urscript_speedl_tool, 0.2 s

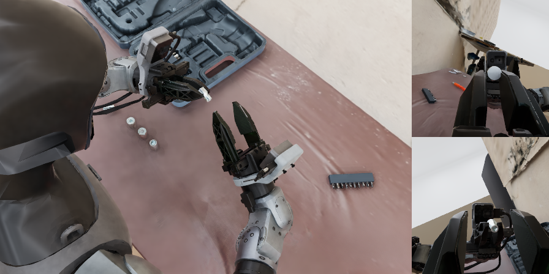R 32 516 301, -39 -52 76, 67 40 63, 37. L -9 530 347, 78 -38 -49, -62 -38 -69, 12. Camera 710, 0 89 45, 100 0 0

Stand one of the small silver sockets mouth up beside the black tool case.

speedl(in_tool([0.000, 0.000, 0.000, 0.00, 0.00, 0.00]), a=5) # right
rq_move(137) # right
speedl(in_tool([-0.015, 0.014, 0.047, -0.14, 0.59, -0.15]), a=5) # left
rq_move(255) # left
